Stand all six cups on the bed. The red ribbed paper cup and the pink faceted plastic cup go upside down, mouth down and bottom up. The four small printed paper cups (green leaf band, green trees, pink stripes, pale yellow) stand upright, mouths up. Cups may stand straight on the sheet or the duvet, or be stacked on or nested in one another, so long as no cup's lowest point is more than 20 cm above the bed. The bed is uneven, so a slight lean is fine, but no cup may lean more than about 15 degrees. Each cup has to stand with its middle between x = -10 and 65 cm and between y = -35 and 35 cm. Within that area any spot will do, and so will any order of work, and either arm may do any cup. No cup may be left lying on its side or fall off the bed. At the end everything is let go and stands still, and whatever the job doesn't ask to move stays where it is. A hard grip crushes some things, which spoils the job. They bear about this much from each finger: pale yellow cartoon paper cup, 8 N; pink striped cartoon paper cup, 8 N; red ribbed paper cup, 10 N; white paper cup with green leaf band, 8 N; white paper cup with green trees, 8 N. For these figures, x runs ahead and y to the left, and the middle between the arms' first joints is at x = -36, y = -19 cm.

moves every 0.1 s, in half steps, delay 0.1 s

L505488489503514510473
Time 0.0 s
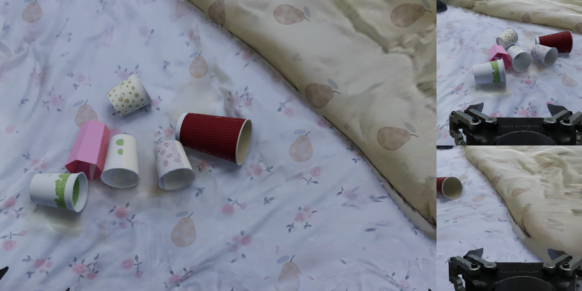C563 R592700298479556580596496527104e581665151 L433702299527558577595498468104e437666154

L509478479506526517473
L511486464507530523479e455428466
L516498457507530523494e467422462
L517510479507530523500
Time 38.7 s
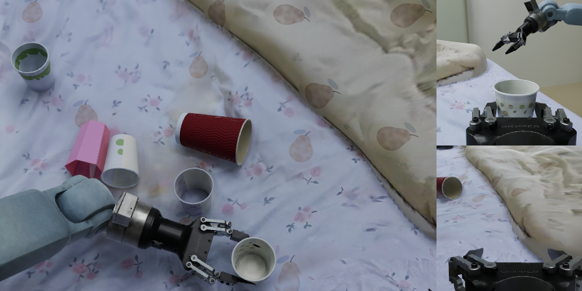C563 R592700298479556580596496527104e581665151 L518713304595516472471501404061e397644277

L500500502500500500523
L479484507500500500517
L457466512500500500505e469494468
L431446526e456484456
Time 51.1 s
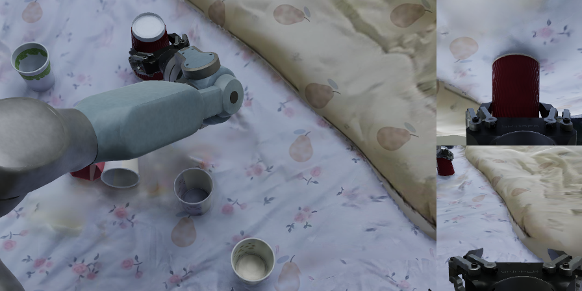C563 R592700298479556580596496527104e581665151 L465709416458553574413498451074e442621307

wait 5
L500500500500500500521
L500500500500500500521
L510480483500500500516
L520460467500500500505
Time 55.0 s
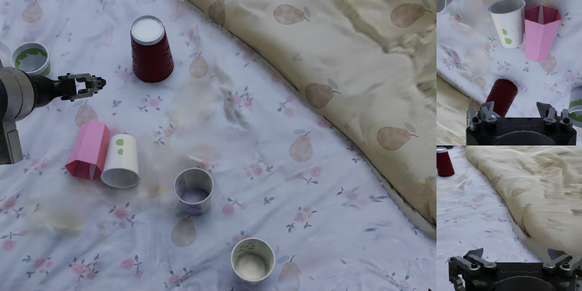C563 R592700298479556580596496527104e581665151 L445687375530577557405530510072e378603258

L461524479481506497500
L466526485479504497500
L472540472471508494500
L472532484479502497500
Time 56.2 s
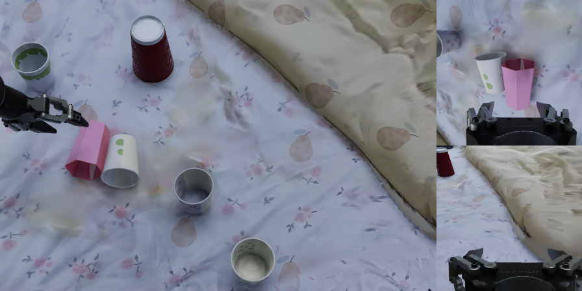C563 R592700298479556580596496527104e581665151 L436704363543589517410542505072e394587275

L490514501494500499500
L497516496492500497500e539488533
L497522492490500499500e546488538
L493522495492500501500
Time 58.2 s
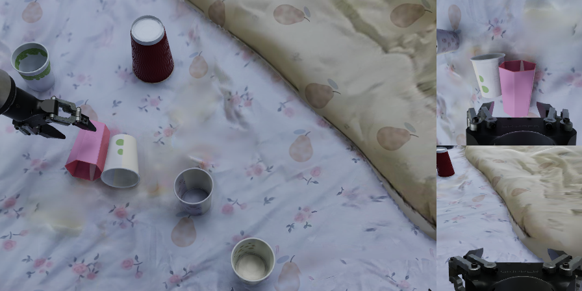C563 R592700298479556580596496527104e581665151 L439711364545589511411545503072e410584289

L501530494
L505528495
L509528495e527508521
L510524497e531504520
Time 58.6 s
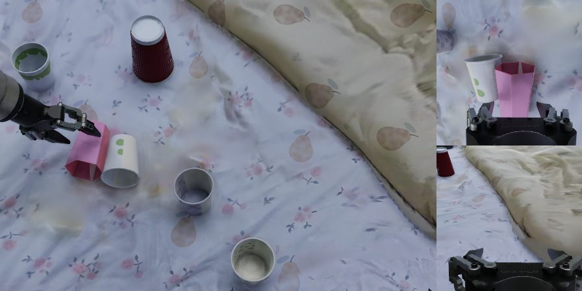C563 R592700298479556580596496527104e581665151 L440716364544589511410544503072e413586292

L503522494
L499520492
L501518494
L503520495
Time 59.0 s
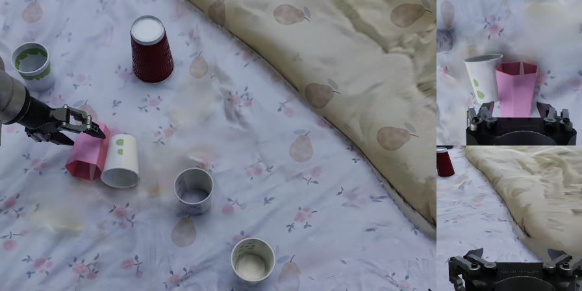C563 R592700298479556580596496527104e581665151 L441718364544589511410544503072e417586294

L505520495e518508512
L505516495498500502475e518504512
L499512492496500503475
L499510492498500500482
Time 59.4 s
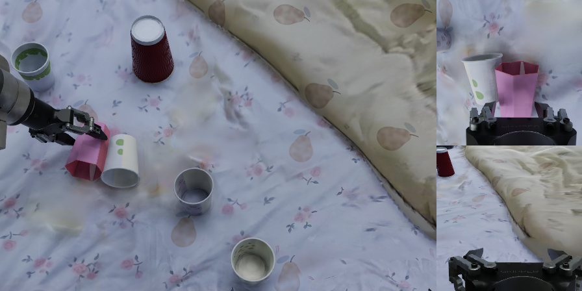C563 R592700298479556580596496527104e581665151 L442719365543589511410543503061e419586295

L499510492498500500491
L499510492498500500491
L499510492498500500491
L499508494
L499508494
L499508494
L499508494
L499508494
L499508494
L499508494
L499508494
L499506494
L499506494
L502482484498496500490
L502456473498490500490
L509432450500478500490
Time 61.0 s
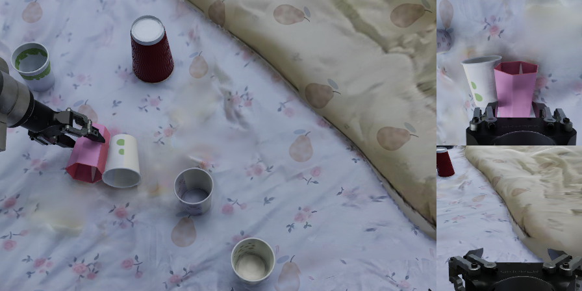C563 R592700298479556580596496527104e581665151 L441718362543590511410543500057e418584293

L516420437504470499490
L520436423502472500490e452414412
L520450425502476500490e446438415
L527454434501476496490
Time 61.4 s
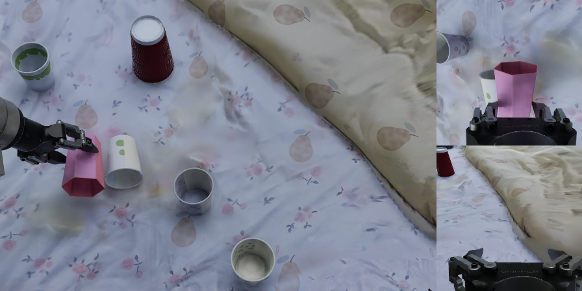C563 R592700298479556580596496527104e581665151 L442707350538590520411542482057e413568281

L521468461502488498490
L514474458502488500490e464482444
L513472450502480500490e452482428
L529464435503476495490
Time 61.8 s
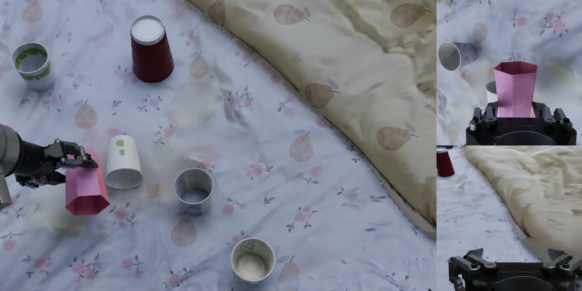C563 R592700298479556580596496527104e581665151 L444702340535590525414542471057e406562269

L521474461502488498490
L520484455500488500490e467498448
L519484449502480502490e457502437
L539480430504478497490
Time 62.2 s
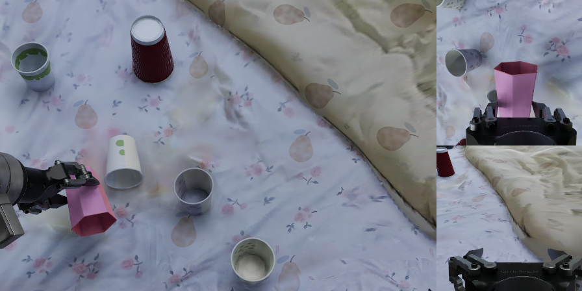C563 R592700298479556580596496527104e581665151 L447699330531590530418542460057e400560259

L542510452504476497490
L542542470502472498490e479542525
L535546479498480500490e478548533
L526546496498484498490
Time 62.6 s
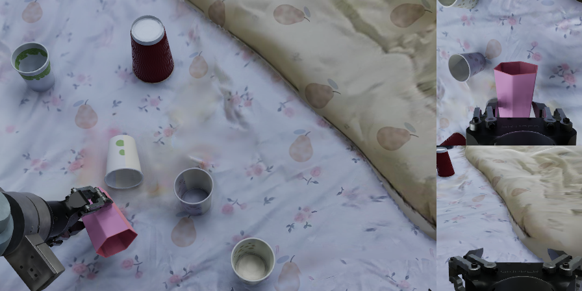C563 R592700298479556580596496527104e581665151 L454703322525589538427543447057e395563257

L515546520502482498490
L507546521500484500490
L506536517500488500490
L506520515502492500490
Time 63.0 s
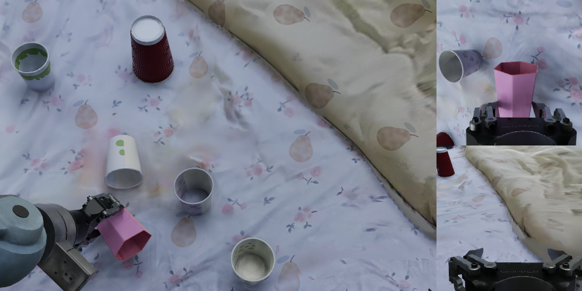C563 R592700298479556580596496527104e581665151 L456711325521589540434543438057e395571265

L503518510
L501518508500498500490
L499518506
L501514508500496500490
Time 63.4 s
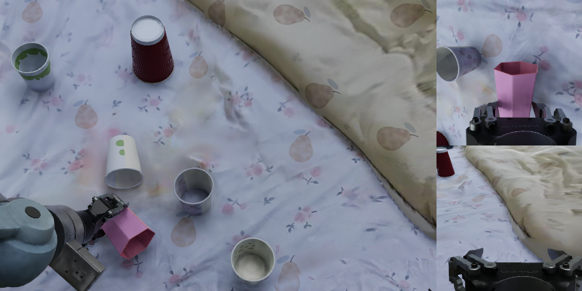C563 R592700298479556580596496527104e581665151 L457716326520589541436543436057e395575269

L501512508
L501510508
L499510506
L499510506502498502490
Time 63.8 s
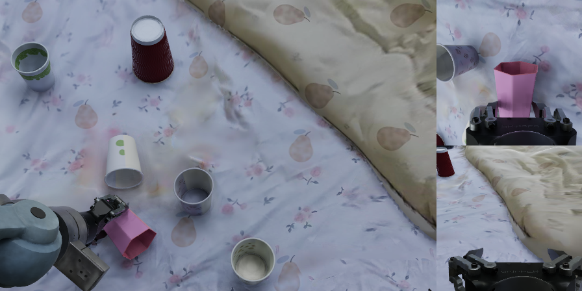C563 R592700298479556580596496527104e581665151 L457718326519589540437543435057e396577272

L501508506
L500504502e494510501
Le494508497
L498504498
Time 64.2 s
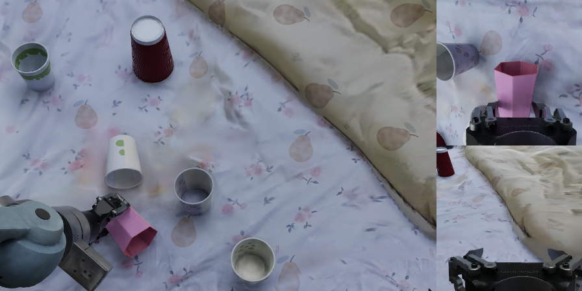C563 R592700298479556580596496527104e581665151 L457719327519589542437544436057e396578273

L498504498
L498504498
L498504498
L498502498
L497502496
L497504496
L498504498
L498502498
L497502496
L497504496
L497502496498500500522
L497502496498500500522
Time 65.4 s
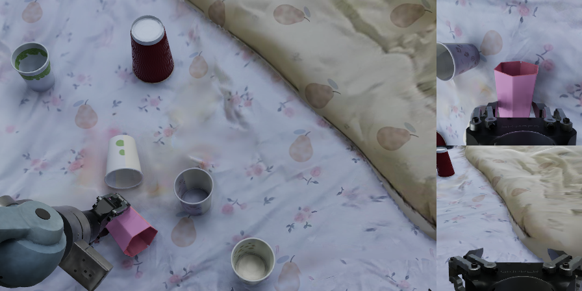C563 R592700298479556580596496527104e581665151 L457719327519589542437544435059e396579273

L499504496485502496517
L502504500471506494505
L500496516469510492500
L500490526471510492500
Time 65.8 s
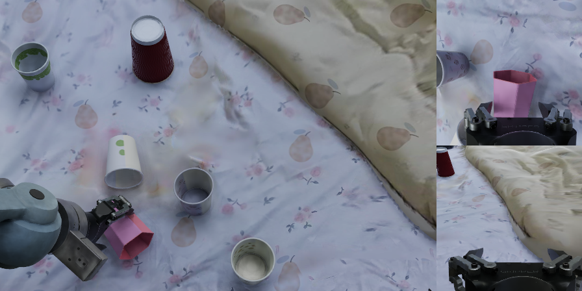C563 R592700298479556580596496527104e581665151 L458722323523594525436534431077e397578274

L497494523471508494500
L500500516469508494500
L500502512467508494500e519528536
L498502514467508494500e522536539
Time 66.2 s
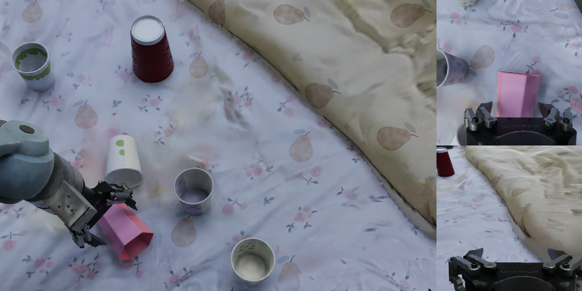C563 R592700298479556580596496527104e581665151 L458721324529596500433520429077e402579279

L500502514469508492500
L500502514469510492500
L500504512467508492500
L500506514467508494500e524574543
